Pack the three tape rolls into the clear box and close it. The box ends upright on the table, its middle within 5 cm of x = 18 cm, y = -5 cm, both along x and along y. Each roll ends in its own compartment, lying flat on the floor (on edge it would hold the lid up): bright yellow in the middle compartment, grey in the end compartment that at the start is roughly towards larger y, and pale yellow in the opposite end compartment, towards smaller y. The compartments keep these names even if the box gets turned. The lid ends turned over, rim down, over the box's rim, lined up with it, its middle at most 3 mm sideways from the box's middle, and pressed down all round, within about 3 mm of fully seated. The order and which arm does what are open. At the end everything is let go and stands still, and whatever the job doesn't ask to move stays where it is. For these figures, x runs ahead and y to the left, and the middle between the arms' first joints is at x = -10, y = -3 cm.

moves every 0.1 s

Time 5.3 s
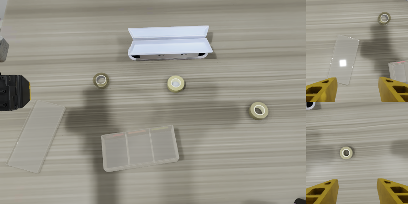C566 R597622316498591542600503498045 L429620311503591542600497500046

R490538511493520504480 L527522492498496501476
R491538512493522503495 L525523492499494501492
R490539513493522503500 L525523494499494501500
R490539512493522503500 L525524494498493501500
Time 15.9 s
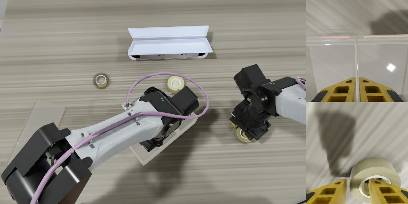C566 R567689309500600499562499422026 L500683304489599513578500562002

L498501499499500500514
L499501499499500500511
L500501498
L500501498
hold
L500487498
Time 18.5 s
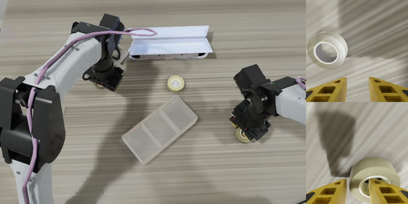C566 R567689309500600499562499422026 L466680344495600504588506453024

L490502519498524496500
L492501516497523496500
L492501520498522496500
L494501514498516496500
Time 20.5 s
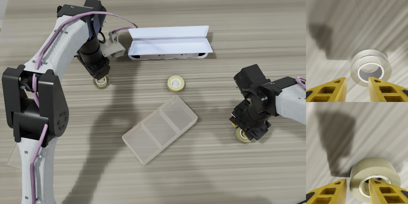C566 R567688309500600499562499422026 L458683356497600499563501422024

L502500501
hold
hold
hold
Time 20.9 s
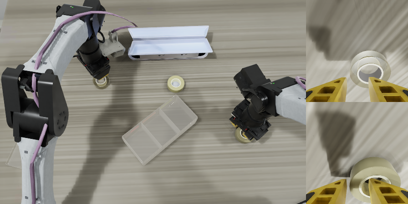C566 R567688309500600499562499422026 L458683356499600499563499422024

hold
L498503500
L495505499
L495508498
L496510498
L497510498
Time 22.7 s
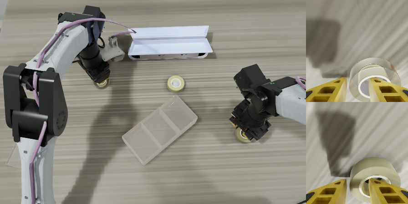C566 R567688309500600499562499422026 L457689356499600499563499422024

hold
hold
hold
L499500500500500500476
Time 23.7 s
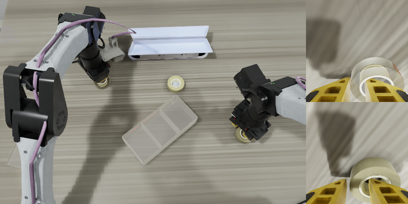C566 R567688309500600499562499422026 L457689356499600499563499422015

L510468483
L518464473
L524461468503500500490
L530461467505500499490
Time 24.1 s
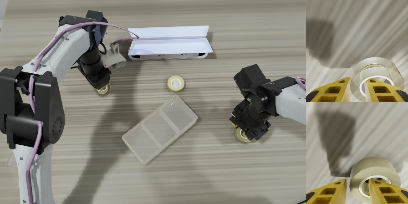C566 R567688309500600499562499422026 L460685346498600494562496421015

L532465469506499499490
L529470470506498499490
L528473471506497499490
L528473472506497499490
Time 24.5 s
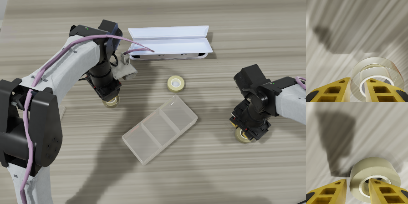C566 R567688309500600499562499422026 L468680334498600494561497421015

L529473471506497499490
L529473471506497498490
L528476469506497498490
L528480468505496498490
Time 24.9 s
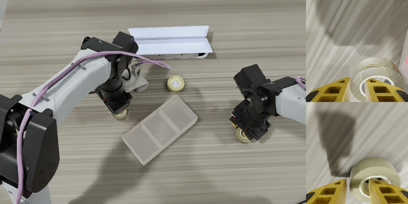C566 R567688309500600499562499422026 L475676324497600495560498420015

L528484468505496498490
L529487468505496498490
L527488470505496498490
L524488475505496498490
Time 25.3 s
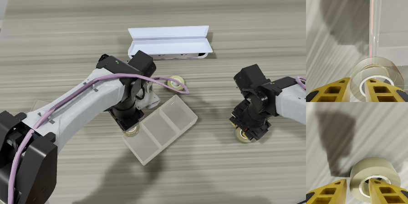C566 R567688309500600499562499422026 L483676310496600495560498420015

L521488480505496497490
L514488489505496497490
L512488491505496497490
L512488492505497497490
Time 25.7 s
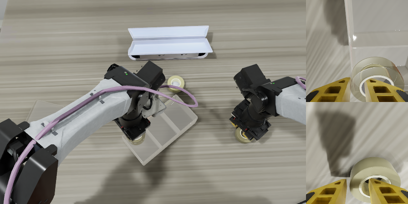C566 R567688309500600499562499422026 L486676305496600496561499421015

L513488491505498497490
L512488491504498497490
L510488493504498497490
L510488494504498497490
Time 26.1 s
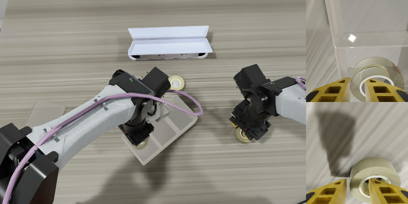C566 R567688309500600499562499422026 L489676302496600496562499421015

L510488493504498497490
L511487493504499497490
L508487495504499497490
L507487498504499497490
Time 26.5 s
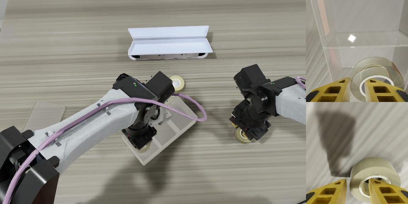C566 R567688309500600499562499422026 L490676300496600497562499421015

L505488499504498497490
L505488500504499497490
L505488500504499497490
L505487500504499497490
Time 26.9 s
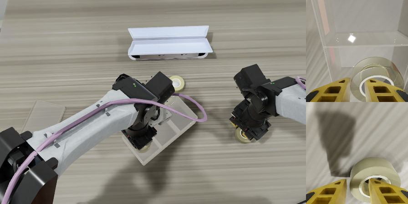C566 R567688309500600499562499422026 L490675300497600498562500422015

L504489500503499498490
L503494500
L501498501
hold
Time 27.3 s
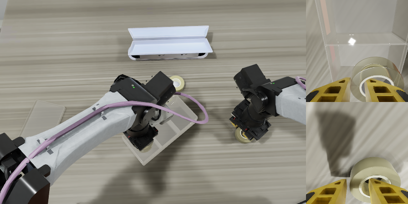C566 R567688309500600499562499422026 L491673300499600500563500422015

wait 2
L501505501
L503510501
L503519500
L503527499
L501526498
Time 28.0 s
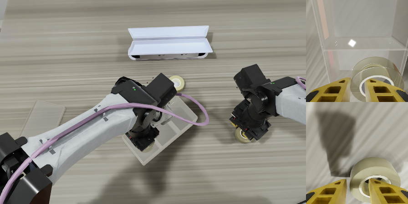C566 R567688309500600499562499422026 L492675300500600501563500422015

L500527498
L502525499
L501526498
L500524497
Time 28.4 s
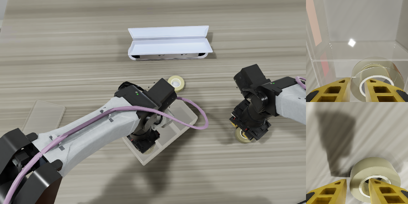C566 R567688309500600499562499422026 L493680300500600501563500422015

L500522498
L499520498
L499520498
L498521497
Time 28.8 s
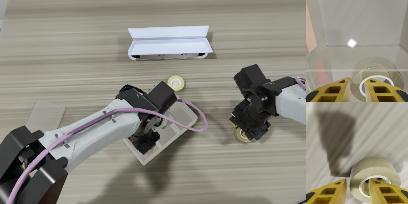C566 R567688309500600499562499422026 L493683300501600501563500422015

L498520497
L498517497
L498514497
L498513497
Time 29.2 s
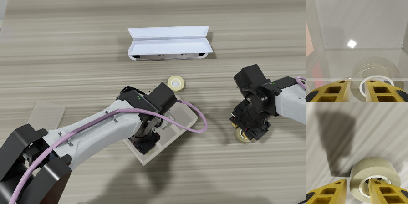C566 R567688309500600499562499422026 L493685300501600501563500422015

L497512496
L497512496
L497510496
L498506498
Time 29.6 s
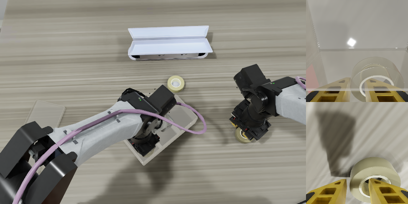C566 R567688309500600499562499422026 L493688299499600499563500422015

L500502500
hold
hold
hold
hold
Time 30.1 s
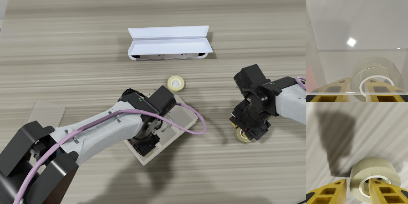C566 R567688309500600499562499422026 L493688299499600499563500422015

R500500500500500500475 L500500500500501500514
R500500500500500500475 L500499500500501500509
R500500500500500500485 L500499500500501500508
R499500500500500500485
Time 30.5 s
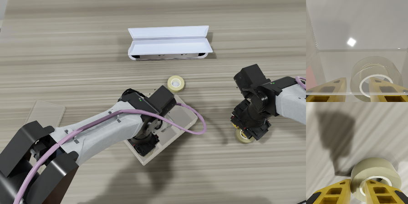C566 R567688309500600499562499422016 L493688299499600499563500422025

R499500500500500500485
hold
R498488501 L500490500
R496476501 L500481500
R488468503 L501468500
R480465503 L502456500
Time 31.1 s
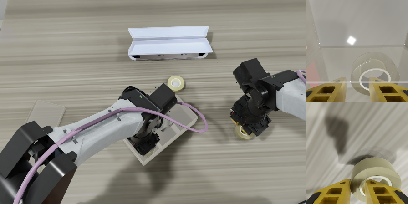C566 R566684310500600498563499422016 L492686299498600498563500422025

R474467501 L499449499503497498500
R472470500 L495446498504494497500
R472476499498503499490 L480459499505492497500
R471481499497503498490 L468472502504490497500
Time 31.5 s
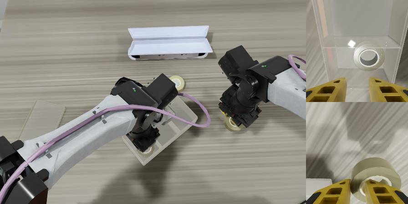C566 R554673314499600502565502424016 L492672300502600502565501424025

R469489499496504498490 L457485504504489498500
R468493500497504498490 L452493505504489498500
R467498502497504498490 L454496506504491498500
R466500503498504498490 L458495509506493497500
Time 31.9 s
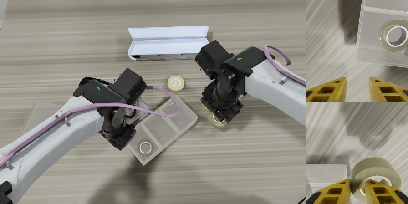C566 R542671316499600500564501423016 L477670301502600503574501433025

R466501504498504498490 L460494511508494496500
R466501504499503498490 L460495511508494496500
R466501504499503498490 L460496511508494496500
R466502505499503498490 L461498511508495496500
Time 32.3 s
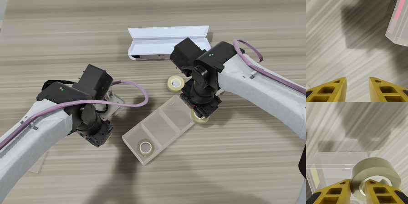C566 R529672320499600500564501423016 L462671303503600508581502441025

R466502505498503498490 L461500511508495496500
R467502504498503498490 L462500510508495496500
R480502500498503498490 L463500511508495495500
R493501496498503498490 L464500511508496495500
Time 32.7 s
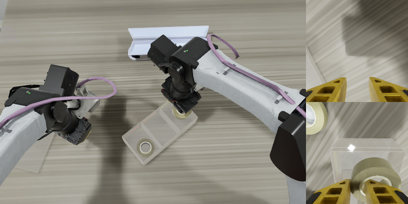C566 R519673323499600501564501423016 L448672306504599512586503449025

R503500494498503497490 L464500511508496495500
R504500496498503498490 L465500512509496495500
R503500497499502498490 L464500512509496496500
R502500498 L464499512509497496500
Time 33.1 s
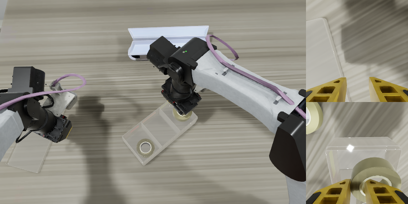C566 R519673322500600499563499422016 L435674308505599516590502457025

R501500498 L464499512509497496500
L464501512509497496500
L464504512508496496500
L464505512508496496500
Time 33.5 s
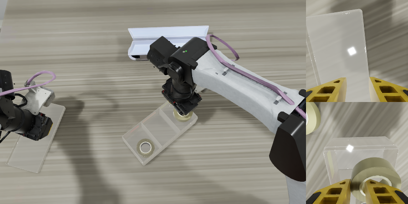C566 R520672321501600499562499421016 L421675310506597521594502465025

L477503511507499496500
L479500512507499497500
L480498514507499497500
L477497514508498497500
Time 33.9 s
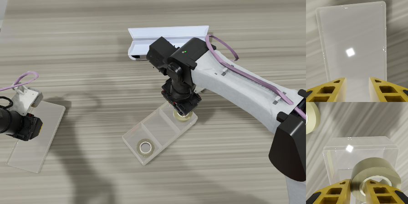C566 R519673321501600499562498422016 L414678311508597523595499468025

L481495514508498498500
L485494513508499499500
L488493513507500499500
L486494513507499499500
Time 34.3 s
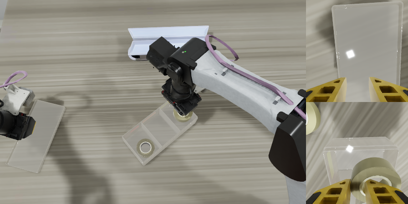C566 R519673321501600499562498422016 L410678312509596525596499471025

L486494512506499499500
L488494512506499499500
L488494511506499499500
L488494511506499499500
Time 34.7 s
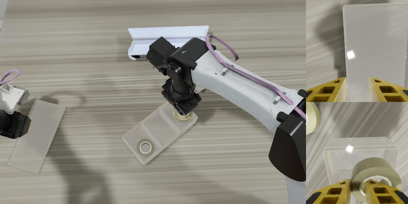C566 R519673321501600499562498422016 L406679313509596526596499473025

L489494511506499499500
L492494511506500499500
L495494510506500499500
L496493509505500499500
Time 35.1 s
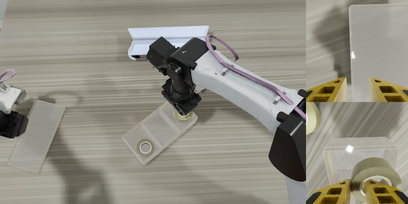C566 R519673321501600499562498422016 L405679314509596527596499473025

L496493509505500500500
L496493508505500500500
L496494508505500499500
L497494507504500500500
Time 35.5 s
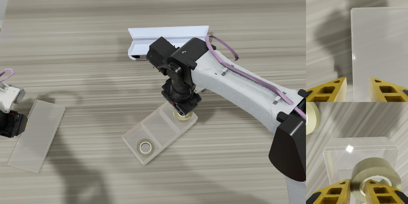C566 R519673321501600499562498422016 L404678314509595529596499473025

L498495506503500500500
L500498503
hold
hold
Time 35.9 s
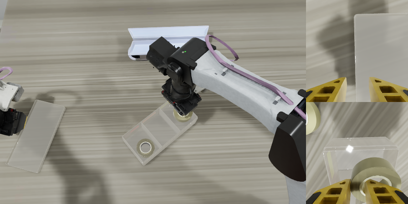C566 R519673321501600499562498422016 L404677316509594531596499473025

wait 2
R498503501
R495507502
R496513502
R496517501
R499521500
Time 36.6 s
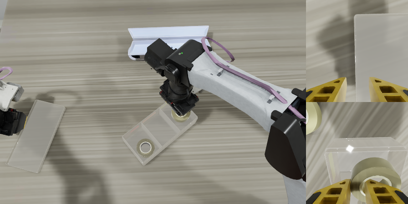C566 R518676322501600499562499422016 L404677316509594531596499473025

R502525497
R503526497
R501521498
R499517500
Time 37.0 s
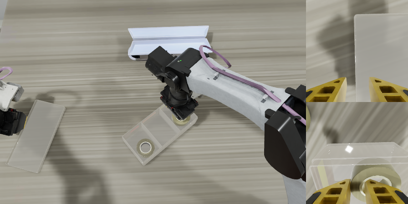C566 R519682321501600499562498422016 L404677316509594531596499473025

R500515500
R501515499
R502515498
R502515498
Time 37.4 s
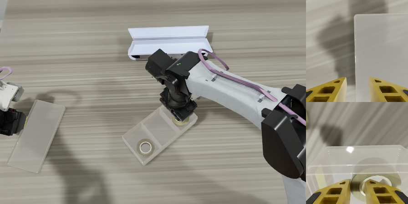C566 R518685321501600500562499422016 L404677316509594531596499473025

R502515498
R502512498
R502509497
R502506497
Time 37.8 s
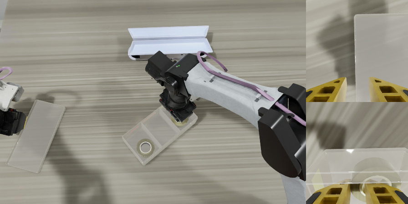C566 R518687322500600500562500422016 L404677316509594531596499473025

R503505497
R503506497
R503506497
R503504497
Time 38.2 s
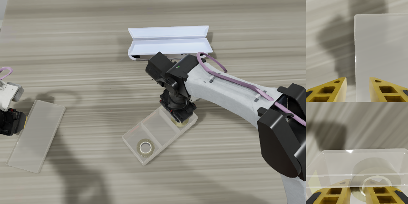C566 R519687321501600499562499422016 L404677316509594531596499473025

R502503498
hold
hold
hold
R500500500500500500514
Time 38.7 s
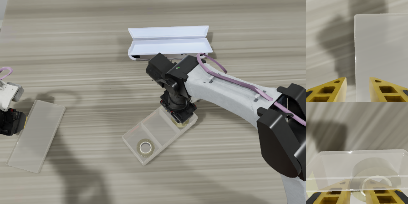C566 R519688321501600499562499422016 L404677316509594531596499473025

R500500500500500500509
R500500500500500500507
hold
hold
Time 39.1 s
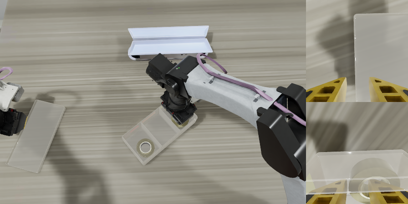C566 R519688321501600499562498422025 L404677316509595531596499473025

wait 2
R500491500
R500483500
R500470500
R500459500
R501451500
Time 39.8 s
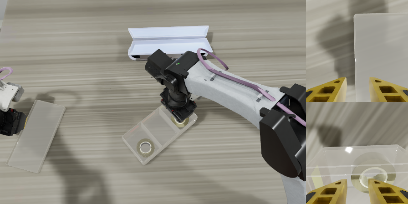C566 R519683321502600498562497422025 L404677316509595531596499473025

R503447498
R505454509
R507463520
R510478529
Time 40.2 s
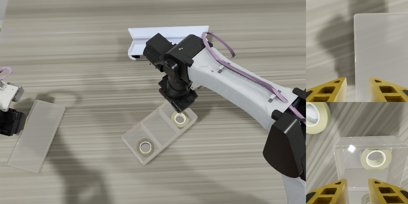C566 R517672324500600500562500422025 L404677316509595531596499473025

R514495534
R516510533496498497500
R514513532496497497500
R509506520497497498500
